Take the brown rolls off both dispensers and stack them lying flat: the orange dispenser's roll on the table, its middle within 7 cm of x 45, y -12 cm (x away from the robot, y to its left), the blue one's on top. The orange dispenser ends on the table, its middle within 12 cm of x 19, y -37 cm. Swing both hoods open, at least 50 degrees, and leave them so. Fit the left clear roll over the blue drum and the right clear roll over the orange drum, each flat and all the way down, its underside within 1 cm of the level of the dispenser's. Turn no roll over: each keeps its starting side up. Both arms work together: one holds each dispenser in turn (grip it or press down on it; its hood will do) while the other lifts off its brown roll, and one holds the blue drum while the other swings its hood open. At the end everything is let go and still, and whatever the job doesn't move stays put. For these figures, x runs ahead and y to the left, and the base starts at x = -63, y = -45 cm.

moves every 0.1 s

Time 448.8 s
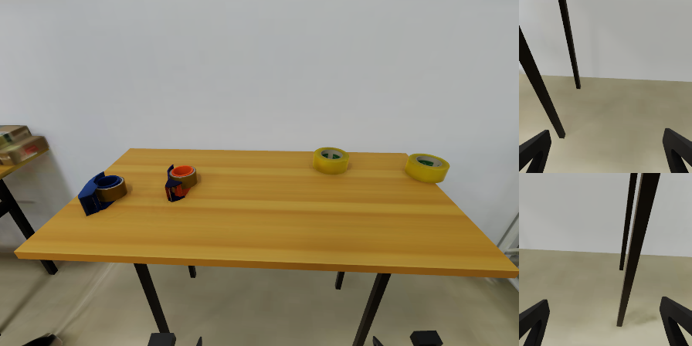C531 R574658327497534594600500503090e571649167 L452659326500534594600499501089e461650166 E500531

R500493500e500493500 L500493500e500493500 B500500497
R501486499e501486499 L499488499e500486499
R501480499e501479499 L499483499e500480499
R500478499e501477499 L499480499e500477499
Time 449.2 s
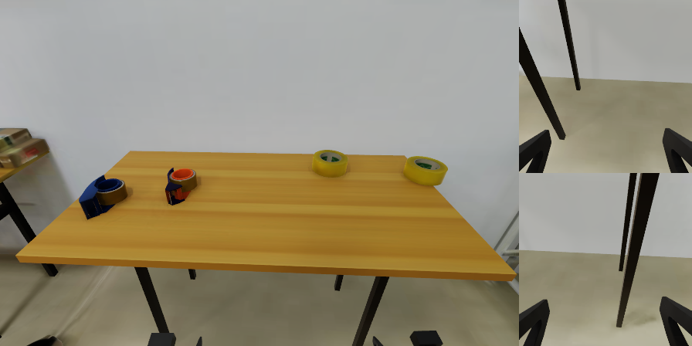C531 R577657329497534594600500503090e572648169 L455657329500534594600499500089e462648169 E500531

R500477500e501477500 L499480499e500477499
R501477500e501477500 L499480499e500477499
R501477500e501477500 L499480499e500477499
R500477500e501477500 L500479499e500477500
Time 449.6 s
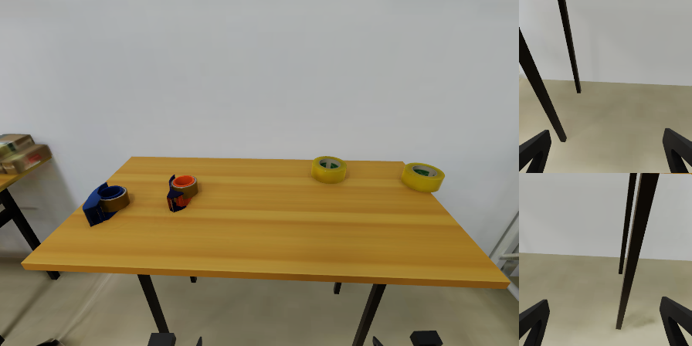C531 R577657330497534594600500503090e573648171 L455658330500534594600499500089e462649171 E500531

R500477500e501477500 L500478500e500477500
R501477500e501477500 L500478500e500477500
R501477500e500477500 L500478500e500477500
R500477500e500478500 L500478499e500477500
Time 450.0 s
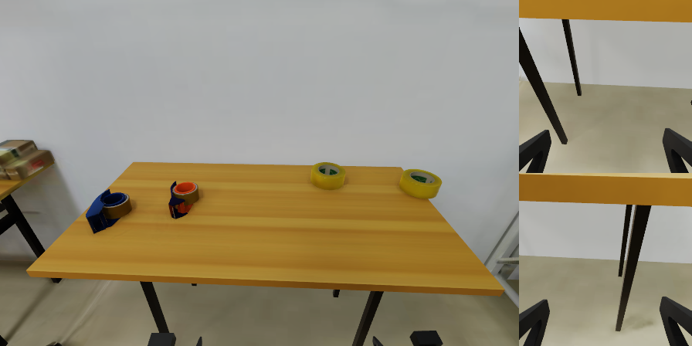C530 R575654328497534594600500503090e572645169 L453655328500534594600499500089e461646168 E500531

R500477500e501478500 L500478500e500478500
R500477500e501478500 L500478500e500478500
R501477500e501477500 L500478500e500477500
R501477500e501477500 L500478500e501477500
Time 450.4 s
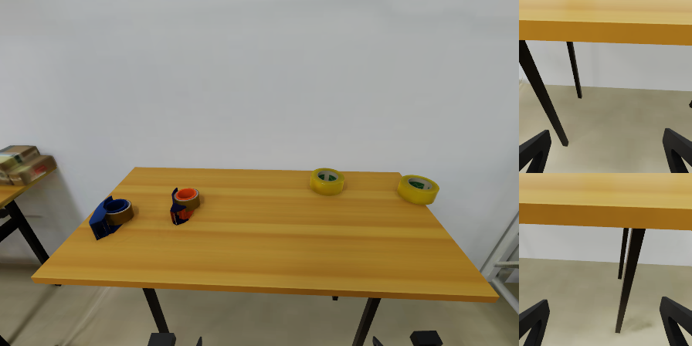C531 R573662324499534594600500501090e566654165 L451663326502534594600499498089e456654167 E500531

R500477500e501477500 L500478499e500477500
R500477500e501477500 L500478500e500477500
R501477500e501477500 L500478500e500477500
R501477499e500477500 L500477500e500477500
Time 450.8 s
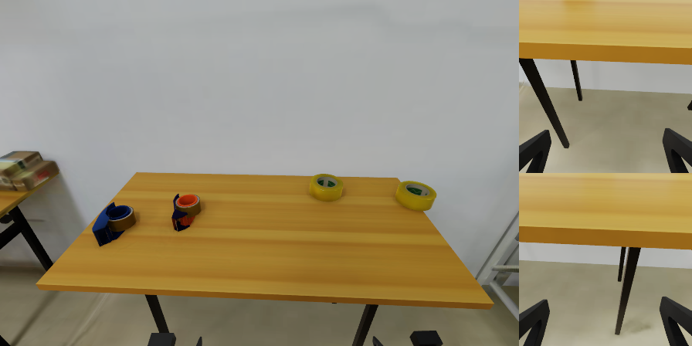C531 R576656327498534594600500503090e572648168 L454657327500534594600499500089e461648168 E500531

R500477499e500477500 L500478500e500478500
R500477500e501478500 L500478500e500478500
R500477500e501478500 L500478500e500477500
R501477500e501477500 L500478499e500477500
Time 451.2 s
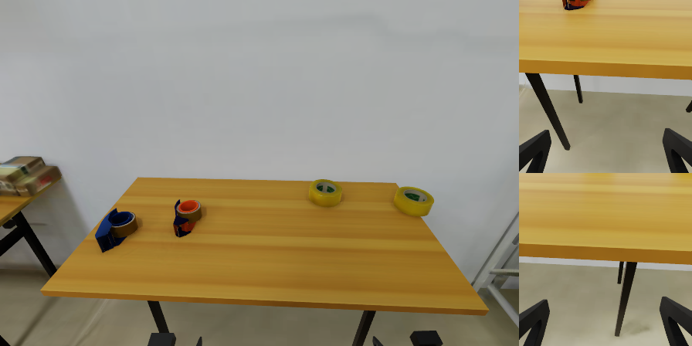C531 R576655327497534594600500503090e573647167 L454656326500534594600499500089e462647167 E500531

R501477500e501477500 L500478499e500477499
R500477500e501477500 L500478500e500477500
R500477500e501477500 L500477500e500478500
R500477500e501477500 L500477500e500477500
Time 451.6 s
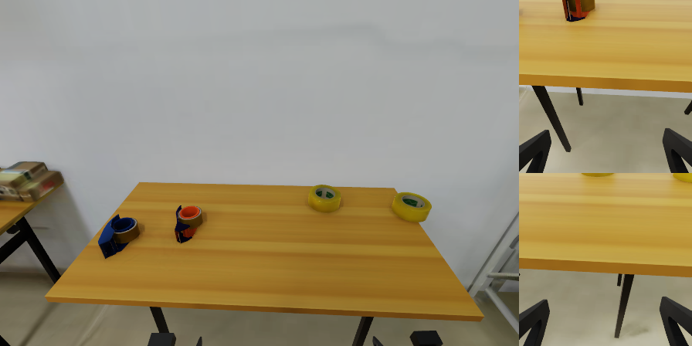C530 R575656327498534594600500502090e571647168 L453656328501534594600499500089e460647168 E500531

R501477500e500477500 L500478500e500477500
R501478500e500477500 L500478500e500477500
R500477500e501478500 L500478500e500478500
R500477500e501478500 L500478500e500478500
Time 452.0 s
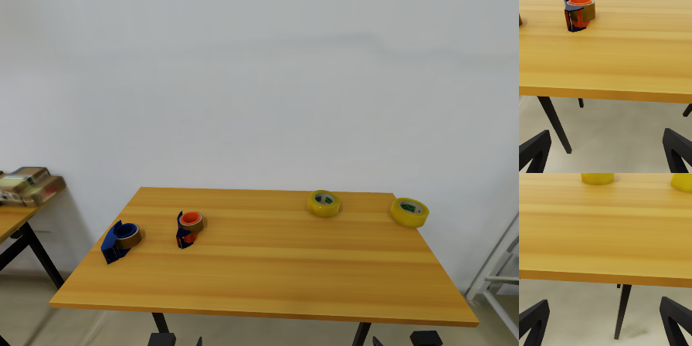C531 R577656329497534594600500503090e573647170 L455657329500534594600499500089e462647170 E500531

R500477500e501477500 L500478500e500478500
R501477500e501477500 L500477500e500477500
R501477500e501477500 L500477500e500477500
R500477500e501477500 L500478500e500477500
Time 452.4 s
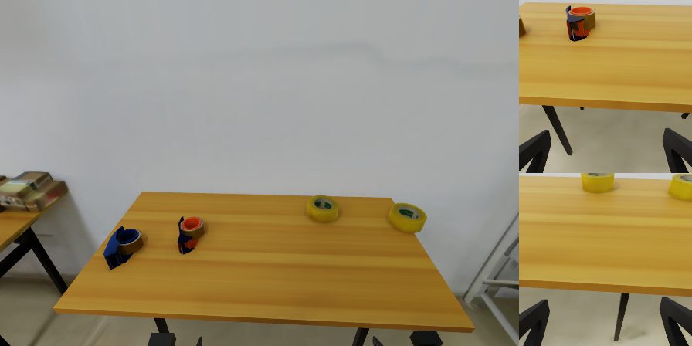C531 R580658328497534594600500503090e576649168 L458659327500534594600499500089e465649168 E500531

R500477500e500477500 L500477500e500477500
R501477499e500477499 L500478500e500477500
R501477499e501477499 L500478499e500477500
R500478500e501478500 L500478499e500478500
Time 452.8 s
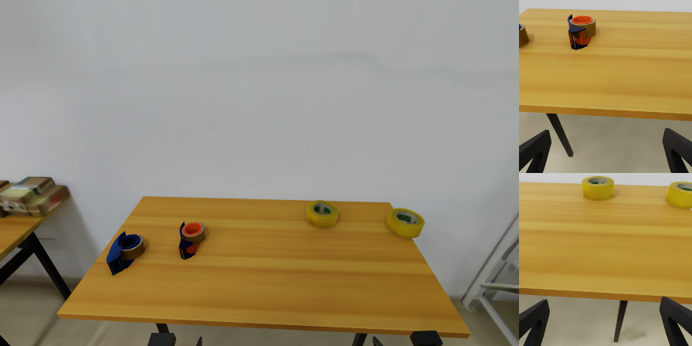C530 R577658334496534594600500504090e574650175 L455659333499534594600499501089e464650173 E500531

R500477500e501478500 L500478500e500478500
R500477500e501477500 L500478500e500478500
R501477500e501477500 L500477500e500477500
R501477500e500477500 L500477500e500477500
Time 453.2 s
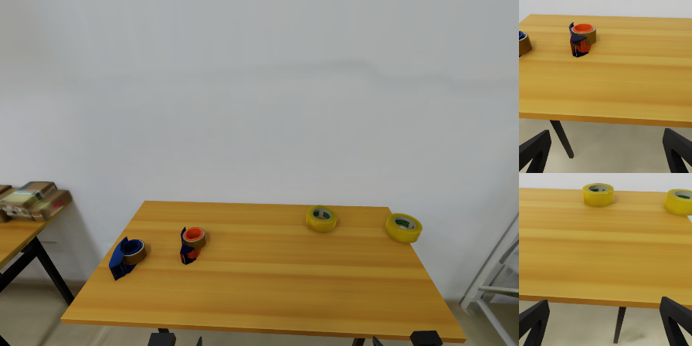C531 R576656328497534594600500503090e571647169 L454656328500534594600499500089e461647169 E500531

R501477500e500477500 L500477500e500477500
R500477500e501477500 L500478500e500477500
R500477500e501477500 L500478500e500477500
R500477500e501477500 L500477500e500478500
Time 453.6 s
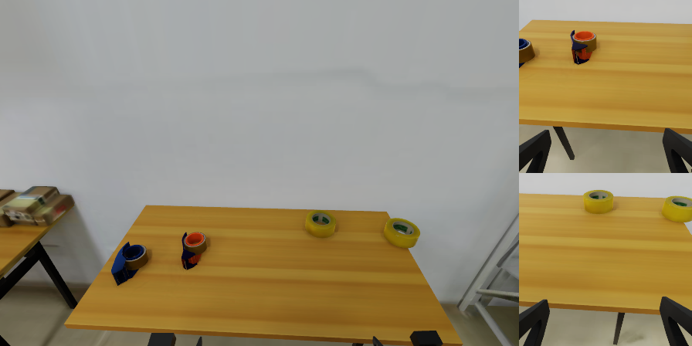C531 R575656329497534594600500503090e570647169 L453657329500534594600499500089e460647169 E500531

R501477500e501478500 L500478500e500478500
R501477500e501477500 L500477500e500478500
R500477500e500477500 L500477500e500477500
R500477500e500477500 L500477500e500477500
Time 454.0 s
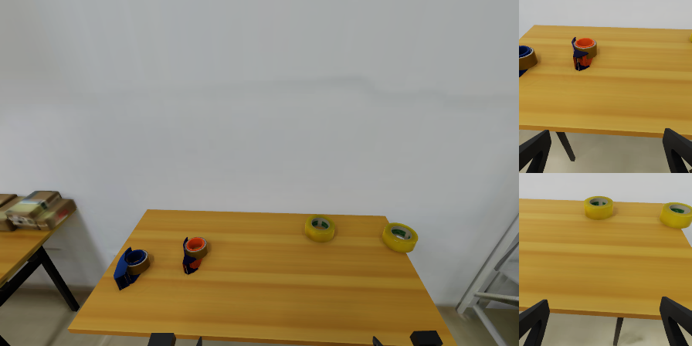C531 R575660325498534594600500502090e571652166 L453661326501534594600499500089e460652166 E500531

R501477500e501477500 L500477500e500477500
R501477500e501477500 L500478500e500478500
R500477500e501477500 L500478500e500478500
R500477500e501477500 L500477500e500478500
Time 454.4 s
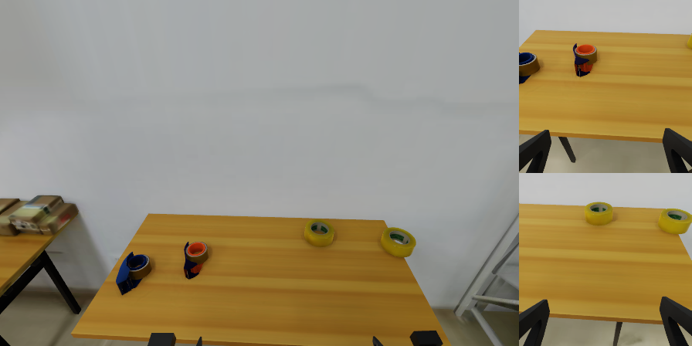C530 R576654330498534594600500502090e571646170 L454655330501534594600499500089e461646171 E500531

R500477500e501477499 L500477500e500478500
R501483500e500483500 L500483500e500483500
R501490499e500490499 L500490500e500490500
R500496499e500495499 L500496500e500496500
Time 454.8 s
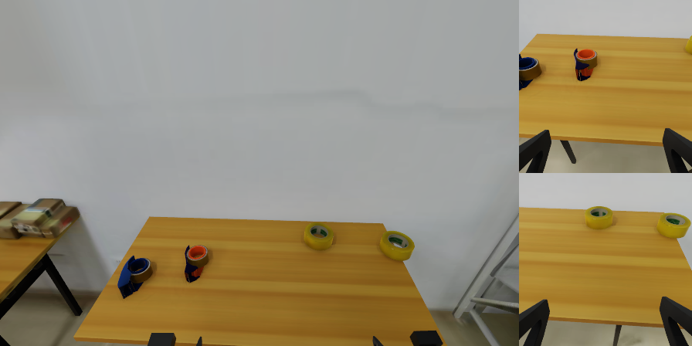C530 R575656328499534594600500501090e568648169 L453657330502534594600499498089e457648170 E500531

Re501497500 Le500497500
Re501498500 Le500498500
Re501498500 Le500498500
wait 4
B505500503
B510499506
B515499508
B518499508
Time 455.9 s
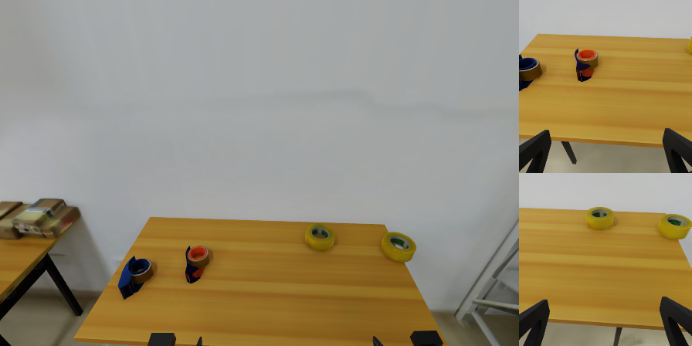C531 R575656328498534594600500502090e570648169 L453657329501534594600499500089e460648169 E500531

B520499510
B520499510
B520498510
B520498510
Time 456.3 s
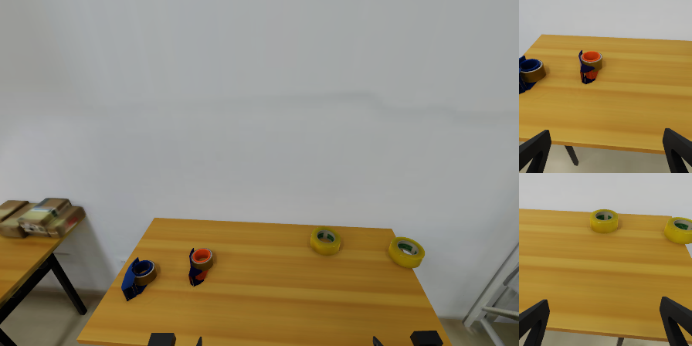C531 R576657328497534594600500503090e574649169 L454658327500534594600499501089e463649168 E500531

B520498509
B520498509
B520498510
B520498510
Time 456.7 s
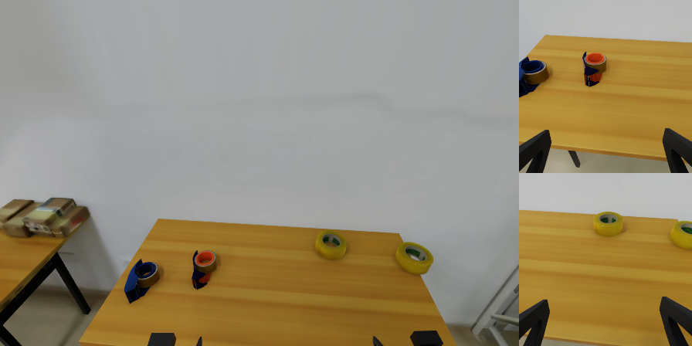C531 R572656332496534594600500504090e571648173 L450657330499534594600499501089e460648171 E500531

B520498510
B520498510
B520498509
B520498509
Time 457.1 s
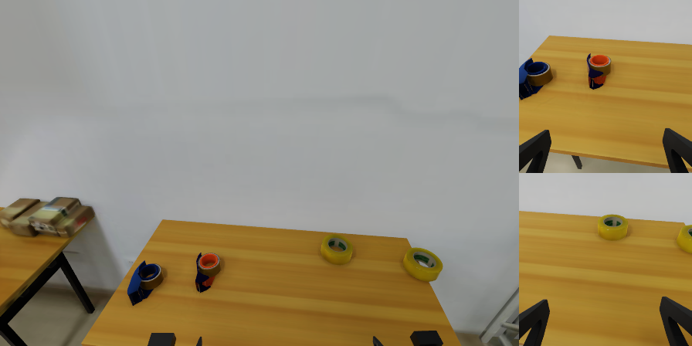C531 R577657329497534594600500503090e573648170 L455658329500534594600499500089e463649170 E500531

B520498509
B520498510
B520498510
B520498510
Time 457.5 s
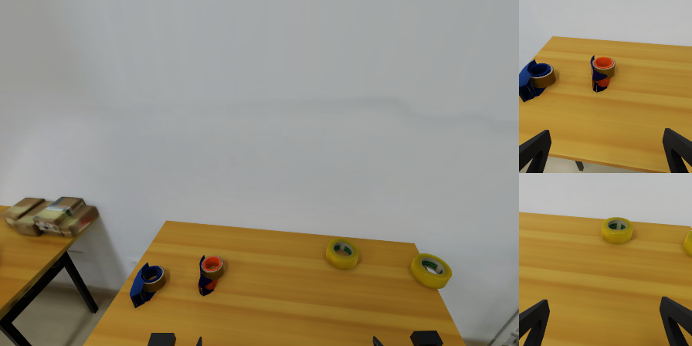C530 R577656329497534594600500504090e574647169 L455657328500534594600499501089e463648168 E500531

B520498510
B520498510
B520498510
B520499509
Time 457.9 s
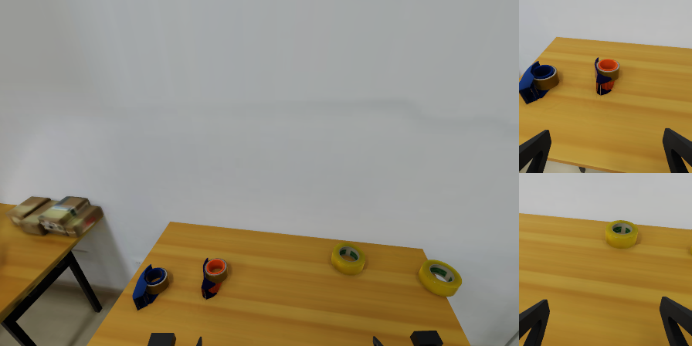C531 R577658328496534594600500504090e575650169 L455659327499534594600499501089e465650167 E500531

B520499509
B520499509
B520499510
B520500510
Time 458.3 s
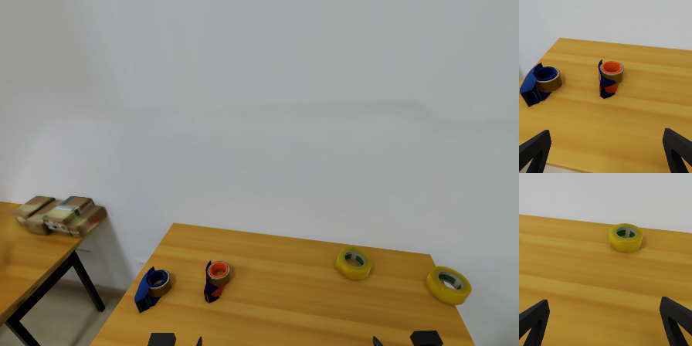C531 R576658329497534594600500504090e574650169 L454659328500534594600499501089e463650169 E500531

B520500510
B520500510
B520501509
B520501509
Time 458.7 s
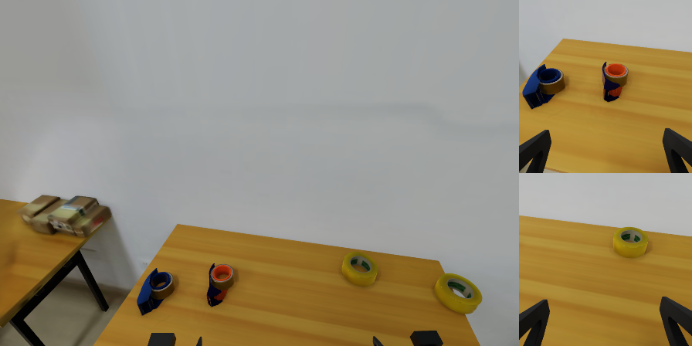C531 R575658328497534594600500503090e572649169 L453659328500534594600499500089e461649168 E500531

B520501509
B520502510
B520502510
B521502510
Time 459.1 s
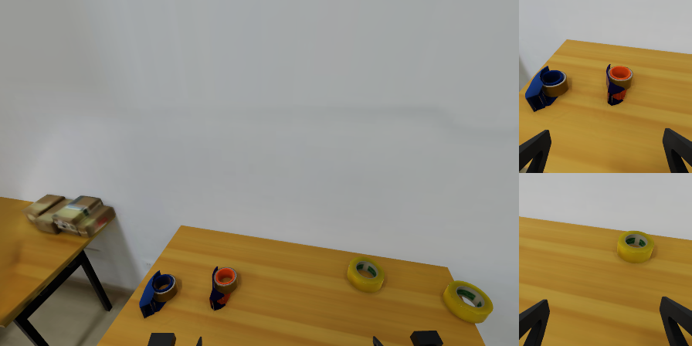C530 R575657329497534594600500503090e572649170 L453658328500534594600499500089e462649169 E500531

B521502510
B521502510
B521502509
B521502509
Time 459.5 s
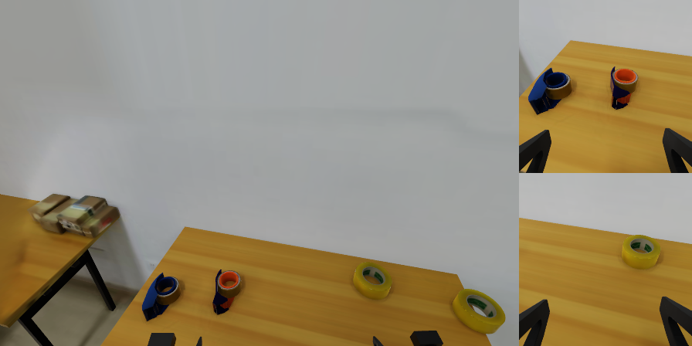C531 R576657329497534594600500504090e573648170 L454658328500534594600499501089e462648169 E500531

B521502510
B520502510
B520502510
B520502510
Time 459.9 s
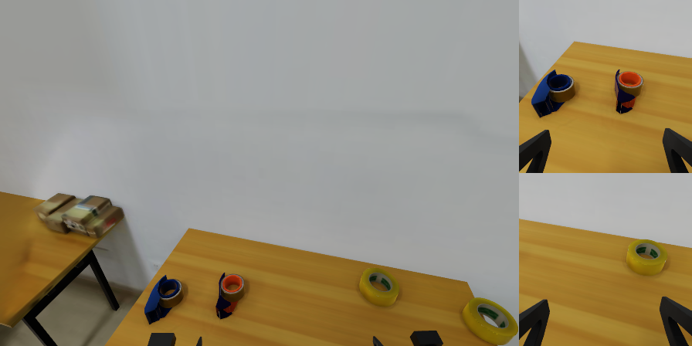C531 R575657334497534594600500503090e572648174 L453658333500534594600499501089e462649174 E500531

B521502509
B521502509
B521502509
B521502510
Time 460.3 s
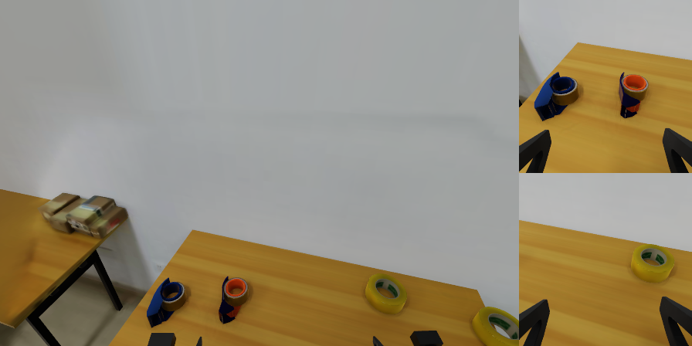C531 R574653327498534594600500502090e569644168 L452653328501534594600499499089e458644168 E500531

B521502510
B521502510
B521502510
B521502510
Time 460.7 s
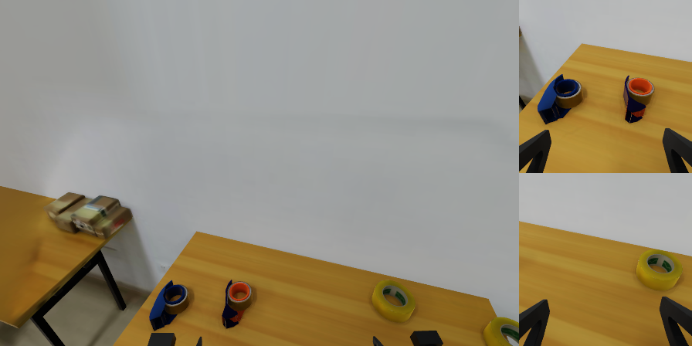C530 R573652328498534594600500502090e568644169 L451653328501534594600499500089e458644169 E500531

B521502509
B520502509
B520502509
B520502510
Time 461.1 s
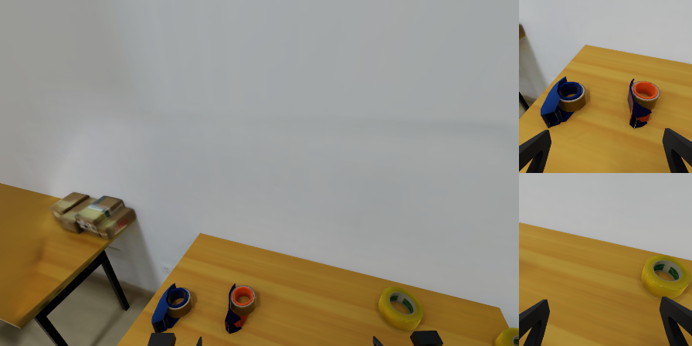C530 R575654330498534594600500502090e570646171 L453655331501534594600499499089e459646172 E500531

B521502510
B521502510
B521501510
B521501510
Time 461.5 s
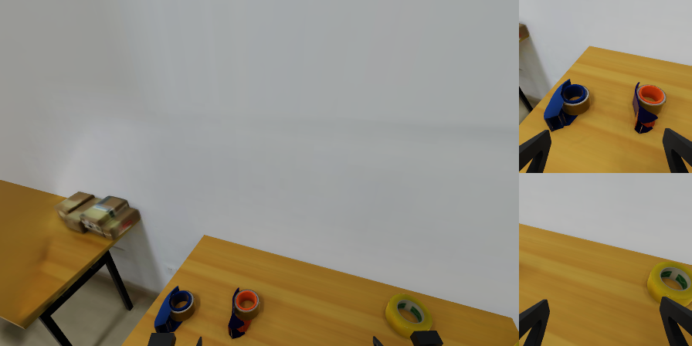C530 R574656330496534594600500504090e572648170 L452657328499534594600499501089e461648169 E500531

B521501509
B521502509
B521502509
B521502510
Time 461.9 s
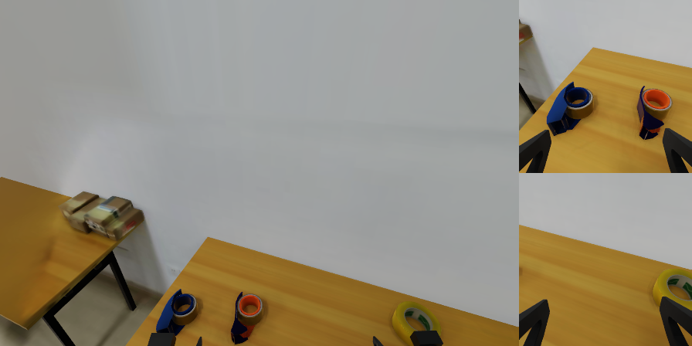C531 R579658332498534594600500502090e575649173 L457659333501534594600499499089e464649173 E500531

B521502510
B521502510
B521502510
B521502510
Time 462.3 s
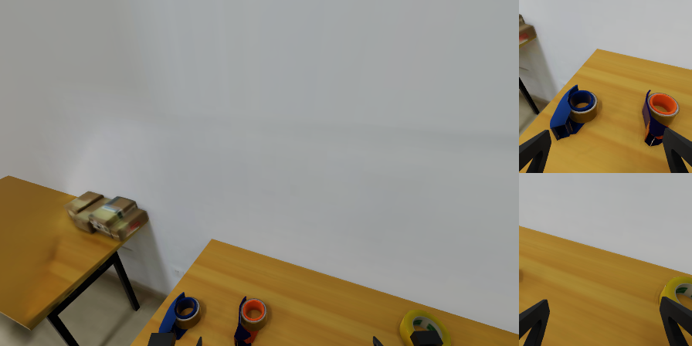C531 R576656325497534594600500503090e572648165 L454657324500534594600499500089e462648165 E500531

B521502509
B521501509
B521501509
B521501510
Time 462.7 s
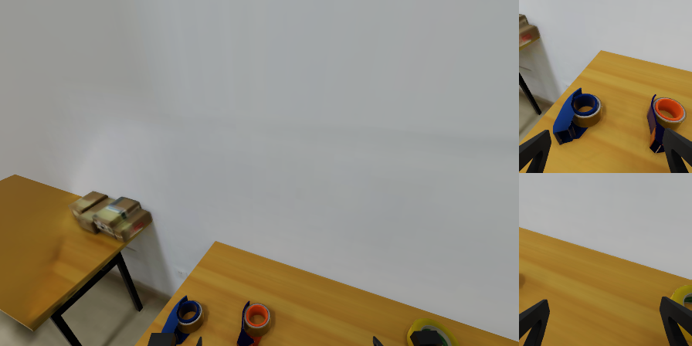C531 R575659326498534594600500502090e570650167 L453659327501534594600499499089e460650167 E500531

B521502510
B521502510
B521502510
B521502510
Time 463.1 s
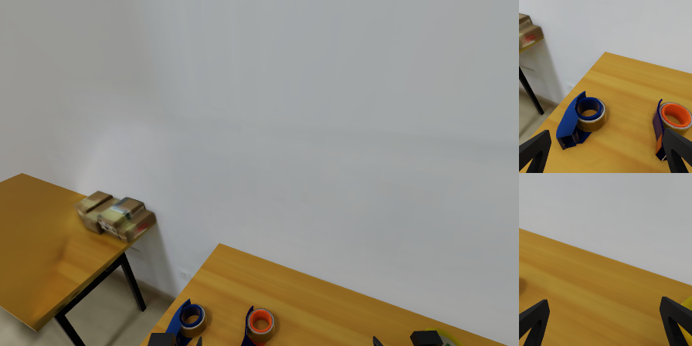C531 R579660331498534594600500502090e574652171 L457661331501534594600499500089e464652172 E500531

B521502509
B521501510
B521501509
B521501510
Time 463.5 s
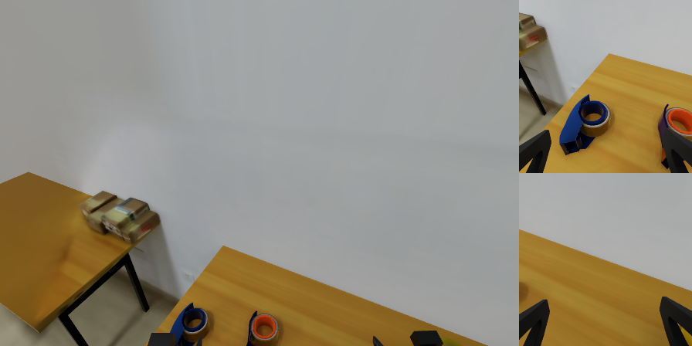C531 R572661327497534594600500503090e568653167 L450662326500534594600499500089e457653167 E500531

B521502510
B521502510
B521502510
B521502509
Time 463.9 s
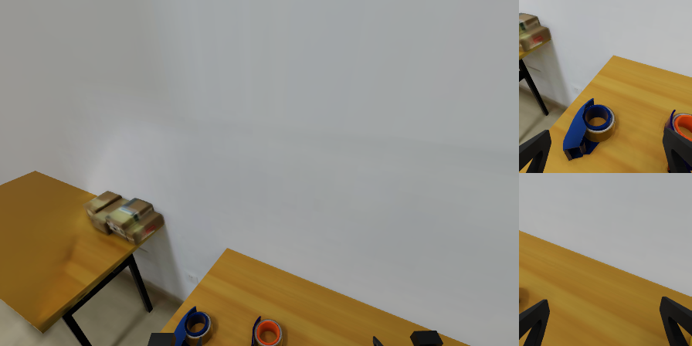C530 R576657328498534594600500502090e571648169 L454658328501534594600499500089e461648169 E500531

B522501509
B522501509
B522501510
B521501510
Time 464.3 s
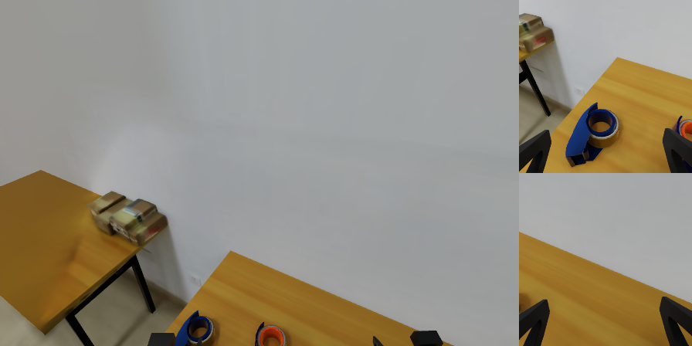C530 R575655332497534594600500503090e572647173 L453656332500534594600499501089e462647172 E500531

B521502510
B521502510
B521502510
B516502507
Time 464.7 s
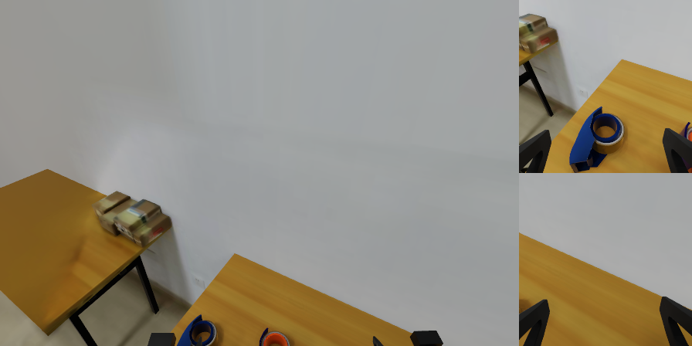C531 R575657329497534594600500503090e572649169 L453658328500534594600499501089e461649169 E500531

B511502504
B507502502
hold
hold
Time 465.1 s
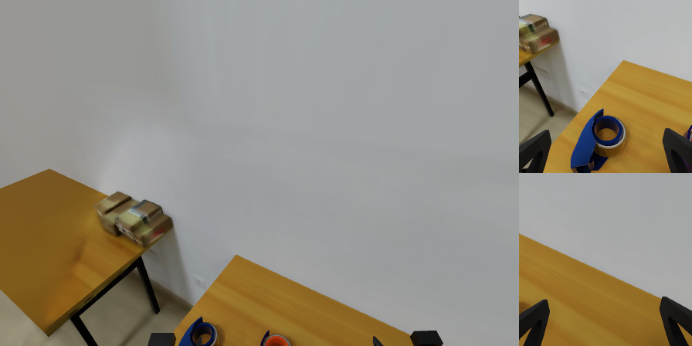C531 R575657329497534594600500503090e572648170 L453658329500534594600499500089e461649169 E497534

hold
E353685
E353685
E386644
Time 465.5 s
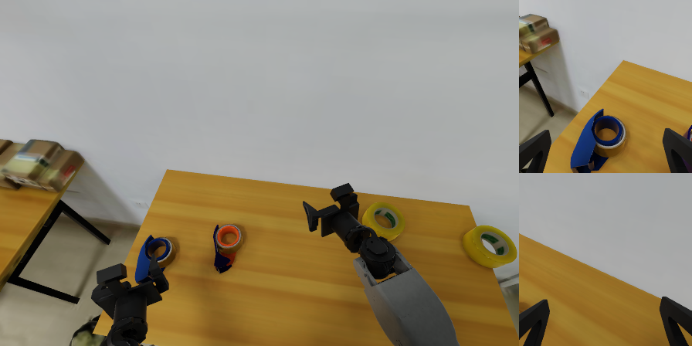C554 R539650340464534587593500538090e592641189 L425651297467534588594499535089e488641150 E478556

E458570
E498517
hold
hold
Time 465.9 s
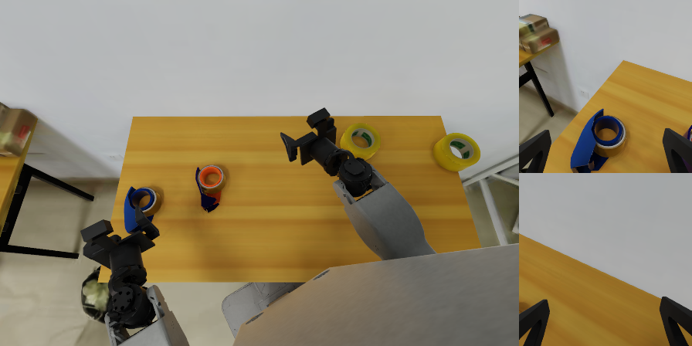C568 R525649342452534581586500551090e600640201 L418650282454534582587499549089e503640147 E471568

R496503499500498500500 L502502504499502500460
R492506498499495499500 L504504507498503500460
R482514495498489498500 L510510516495508499460
R474521492498484497500 L514515524493511499462
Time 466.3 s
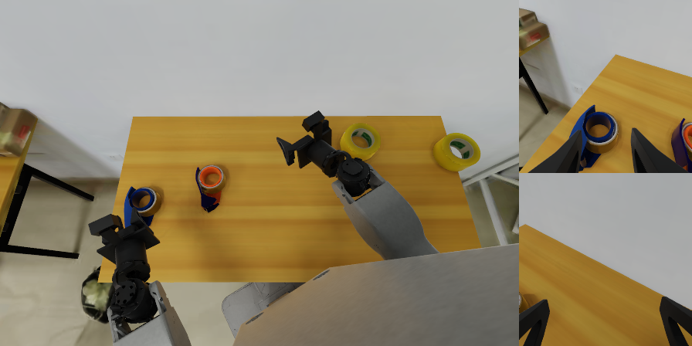C568 R520653340444536575580500560090e603640204 L422653286460539583590500543032e499641148 E471568

R466527491497479496500 L517520532491515500478
R464530492497477496500 L519523537490517500493
R462531492497476496500 L520525539489518499500
R462531493497476496500 L517524540489518500500
